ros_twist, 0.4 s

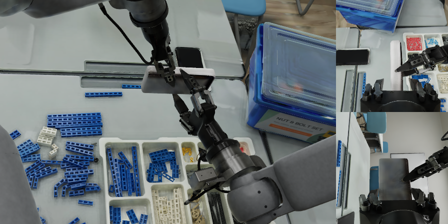R 559 -66 190, 94 34 0, 0 0 100, 72. L 565 -44 215, 0 -43 -90, -100 2 -1, 56. Camera 9 196 864, 55 -27 -79, -15 -96 22

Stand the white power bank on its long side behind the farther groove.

right_twist: {linear: {x: 0.000, y: 0.000, z: 0.000}, angular: {x: 0.00, y: 0.00, z: 0.00}}
right_gripper: {position: 0.031}
left_twist: {linear: {x: -0.001, y: -0.005, z: -0.008}, angular: {x: -0.01, y: 0.00, z: 0.00}}
left_gripper: {position: 0.058}
